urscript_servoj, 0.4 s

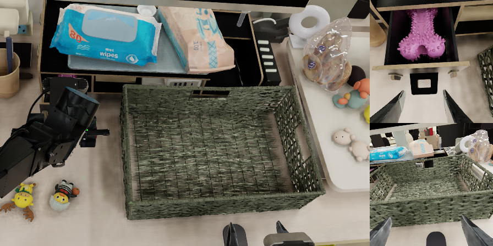R joints 1 1 0 -7 1 6, 246 -299 134, 99 2 -15, 0 -100 -10, 89. L joints -35 127 103 -28 -21 -25, 498 27 78, 65 -3 -76, -5 -100 0, 50. Camera 2 1 898, 51 -22 -83, -13 -98 18
servoj([0.0238, 0.0202, 0.0068, -0.1159, 0.0207, 0.0977]) # right
rq_move(0) # right
servoj([-0.6046, 2.2165, 1.7914, -0.4849, -0.3717, -0.4428]) # left
rq_move(112) # left

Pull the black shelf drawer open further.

servoj([-0.6007, 2.2469, 1.8238, -0.4815, -0.3774, -0.4413]) # left
rq_move(113) # left
